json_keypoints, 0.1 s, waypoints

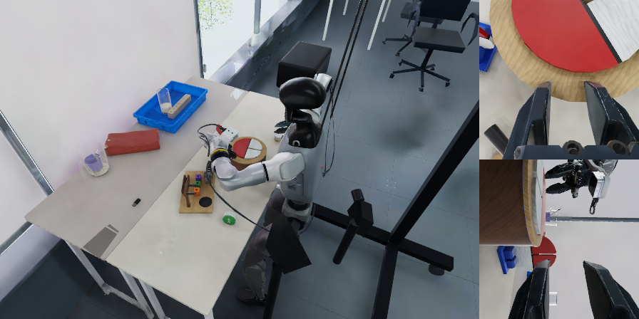R 129 -196 142, 72 70 -1, 1 1 100, 25. L 255 -6 114, -23 -58 -78, -93 36 1, 25. Camera -102 813 966, 26 -66 -70, -93 -38 1
{"right": {"points": [43.1, -279.6, 143.6, 129.2, -196.4, 119.2, 129.6, -195.9, 164.7]}, "left": {"points": [283.1, 63.5, 207.7, 234.0, 2.7, 113.9, 276.0, -13.7, 113.4]}}

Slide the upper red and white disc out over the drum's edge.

{"right": {"points": [35.0, -267.9, 138.4, 126.5, -190.7, 114.0, 126.9, -190.3, 159.8]}, "left": {"points": [281.1, 60.8, 208.8, 231.1, 0.5, 115.0, 274.5, -16.0, 114.0]}}
